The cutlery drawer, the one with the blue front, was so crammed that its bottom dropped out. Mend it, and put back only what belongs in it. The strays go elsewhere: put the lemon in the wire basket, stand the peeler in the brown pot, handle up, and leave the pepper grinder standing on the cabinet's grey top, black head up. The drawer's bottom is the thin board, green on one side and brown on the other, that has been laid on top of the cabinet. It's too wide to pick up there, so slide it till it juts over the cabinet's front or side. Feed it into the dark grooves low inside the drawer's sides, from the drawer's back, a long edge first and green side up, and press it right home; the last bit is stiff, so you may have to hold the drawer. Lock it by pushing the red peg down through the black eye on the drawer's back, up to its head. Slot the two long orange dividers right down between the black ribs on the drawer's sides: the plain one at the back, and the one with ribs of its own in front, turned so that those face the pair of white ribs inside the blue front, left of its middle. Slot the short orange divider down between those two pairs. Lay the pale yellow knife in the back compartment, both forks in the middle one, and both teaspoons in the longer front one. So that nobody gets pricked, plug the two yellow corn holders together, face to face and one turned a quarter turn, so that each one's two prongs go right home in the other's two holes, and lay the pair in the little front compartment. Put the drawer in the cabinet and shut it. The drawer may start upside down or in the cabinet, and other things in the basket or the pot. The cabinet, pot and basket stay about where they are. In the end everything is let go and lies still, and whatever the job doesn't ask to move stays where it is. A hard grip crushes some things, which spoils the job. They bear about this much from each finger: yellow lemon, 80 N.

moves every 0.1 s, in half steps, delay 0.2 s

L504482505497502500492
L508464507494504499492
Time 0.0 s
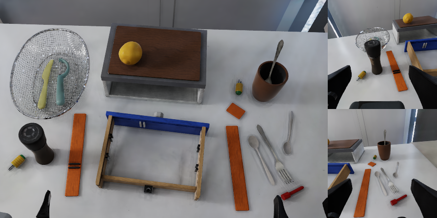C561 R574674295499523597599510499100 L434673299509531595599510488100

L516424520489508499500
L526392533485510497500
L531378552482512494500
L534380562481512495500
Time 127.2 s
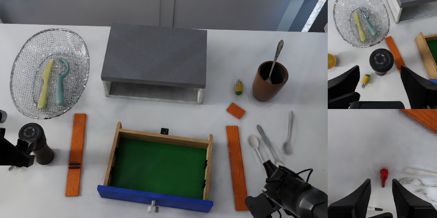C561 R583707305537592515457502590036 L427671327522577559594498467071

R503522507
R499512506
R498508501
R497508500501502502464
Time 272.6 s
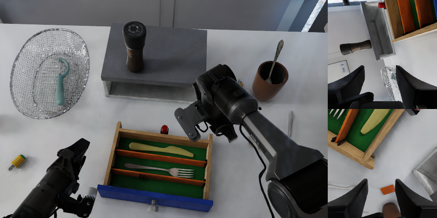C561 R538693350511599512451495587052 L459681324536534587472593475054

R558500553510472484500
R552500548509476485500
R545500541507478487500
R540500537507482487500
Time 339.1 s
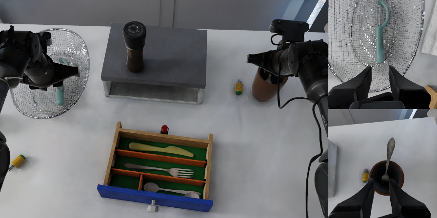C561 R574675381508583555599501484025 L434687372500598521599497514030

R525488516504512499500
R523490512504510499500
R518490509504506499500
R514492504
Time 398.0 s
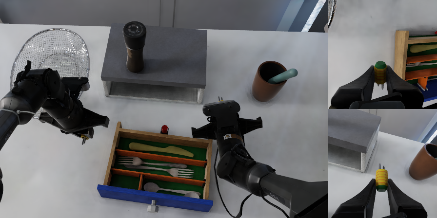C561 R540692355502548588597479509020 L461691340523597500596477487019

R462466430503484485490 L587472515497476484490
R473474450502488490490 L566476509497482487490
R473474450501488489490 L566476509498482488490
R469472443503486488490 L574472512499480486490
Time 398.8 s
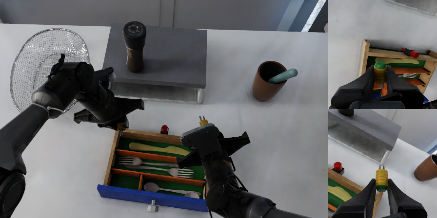C561 R528685338493548588590466526020 L482687345533594503594467511019

R468474438502484486490 L587466520500476484490
R479480455502488490490 L565472514502482486490
R487484467501492492490 L565472514502482486490
R490486475502494493490 L567470516502482486490
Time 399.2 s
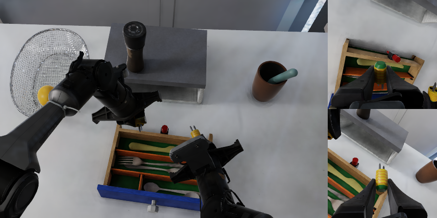C561 R523682329489548587586460533020 L493685347537593505590463522019

R488484476502494493490 L569468516502480486490
R489484480502494496490 L563470511503484488490
R491484489 L553472509501486489490
R493484498 L543474506502490490490
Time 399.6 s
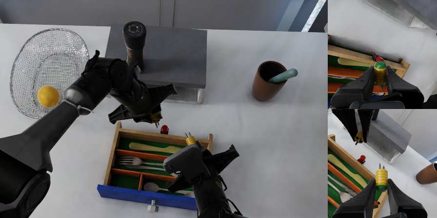C561 R521681325487549586583457536020 L502683349540591508586459531019

R494484502 L538476506504492492490
R493484503 L531478503504494492490
R494486502 L529478505504494492490
R497488503 L521480504505496493490
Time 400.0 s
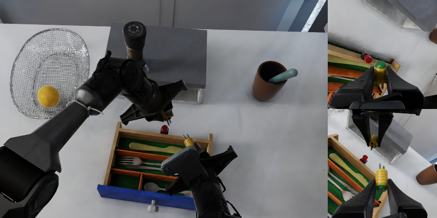C561 R520681325487549586582456537020 L508682350542590510583457537019

R497490503 L520478499505496493490
R497490505 L519478495506498495490
R497492505 L516480495505500496490
R498492504 L512480493
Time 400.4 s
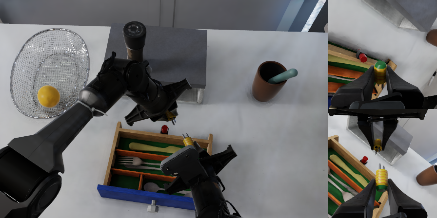C561 R520680325487549586582456537020 L511682350543590511581456539019

R497494503 L508480494
R497494503 L505480496
R497494503 L505480496
R498496501 L504480499
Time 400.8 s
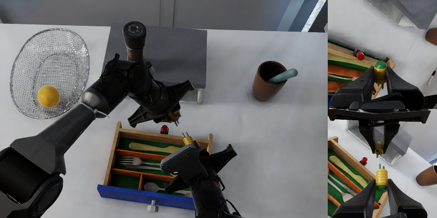C561 R520680325487548586582456537020 L512682349544589511581456539019

R498496501 L503482497
R498496501 L503480497
R498496501 L504480499505500496490
R498496501 L504480499505500496490
R498496501 L504480499506500498490
R498496501 L503480497506500498490
R498496501 L503480497506502498490
R497496500 L502480499505502496490
R497496500 L503480500505502496490
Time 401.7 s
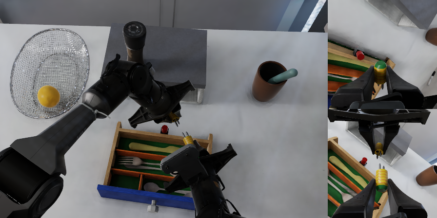C561 R520680325487548587582457537020 L512682349543589511580456540019

L502480499505502496490
L502480499505502496490
L502480499505502496490
L503480500506502498490
L503480500505502496490
L503482500
L503484500
L503484500
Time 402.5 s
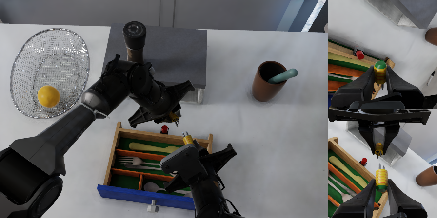C561 R519679326487548587582456537020 L512681349544589511580456540019

L503484500
L503484500
L503484500
L503486500
L501492502
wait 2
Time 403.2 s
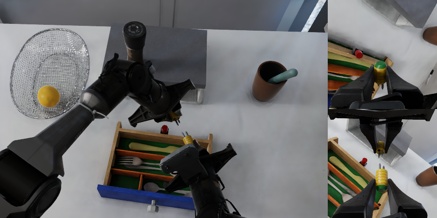C561 R519679326487548587582456537020 L513680349545589512580454538019

hold
R500500503
R498502504499500498490
R495504509496502498490
R493506513493502498490
R499512511493504498490
R500518510495504497490
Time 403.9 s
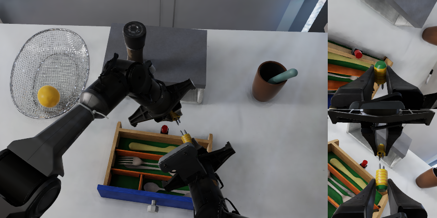C561 R518678326486548587582456537020 L513680349545589512580454538019

R502518512495502497490
R500516513495502497490
R501516514
R500518510
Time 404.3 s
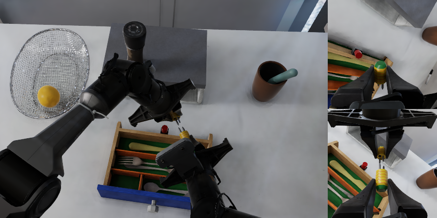C561 R517678328487549586582456537020 L513680349545589512580454538019

R502518509
R502516506
R503516503
R504516502
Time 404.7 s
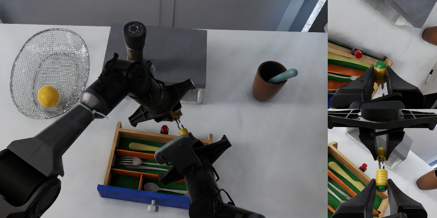C561 R517678329487549586582456537020 L513680349545589512580454538019

R504516502
R504516502
R504516502
R504516502
R504516502
R503514500
R503508500
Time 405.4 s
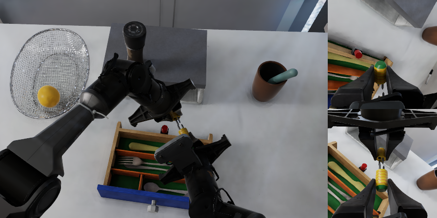C561 R517678330487550586582456537020 L513680349545589512580454538019

R500504500
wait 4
R501502502
R500502503
R499502506503500500490
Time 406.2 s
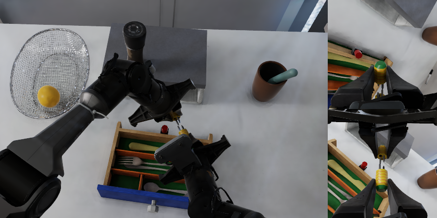C561 R517680330488551585582456538020 L513680349545589512580454538019

R498502510
R497500512
R496498514
R494498512
R494498512
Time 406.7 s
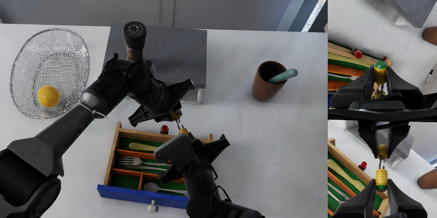C561 R517681331489551586581455537020 L513680349545589512580454538019

R495498509
R496496508
R497496505
R498496504
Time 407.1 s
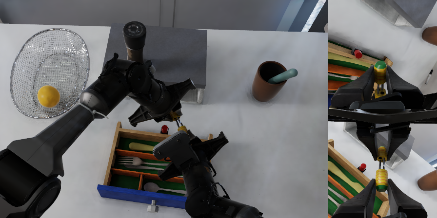C561 R517681332489550586582456537020 L513680349545589512580454538019

R497498503
R497498503
hold
hold
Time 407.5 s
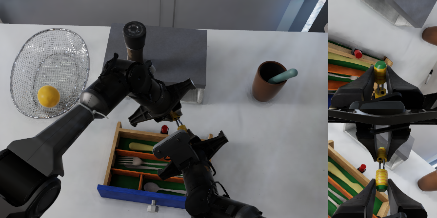C561 R516681333488550586581456537020 L513680349545589512580454538019

hold
hold
R498498501
R498498504
R497496505499502498490
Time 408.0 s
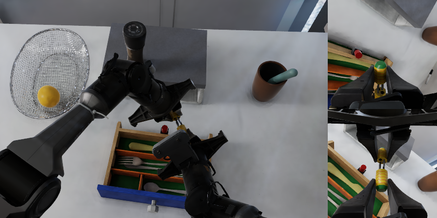C561 R516681333488550586581456537020 L513680349545589512580454538019

R498496507
R499498506
R501502504
R501504504
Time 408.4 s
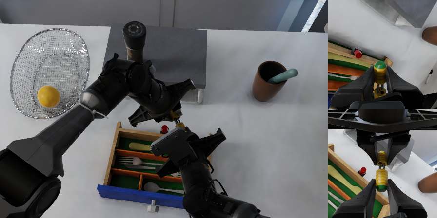C561 R515680334488550586582456537020 L513679349545588512580454538019

R499504506
R499504506
R499502506
R499502506
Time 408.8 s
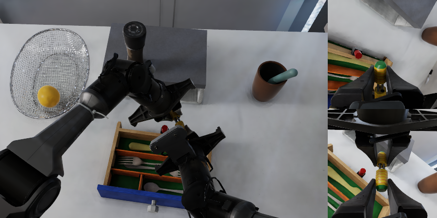C561 R515680335489550586582456537020 L513679349545588513580454538019

R498502510 L501500494
R497502512 L502500493
R495504517 L504502492
R495504517 L506502488
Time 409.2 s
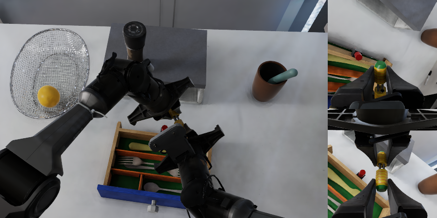C561 R514680336489550586582456537020 L512679351545588514579453539019

R496502514 L506502485
R494500512 L504502489
R493500513 L501502492
R493500513 L502502490
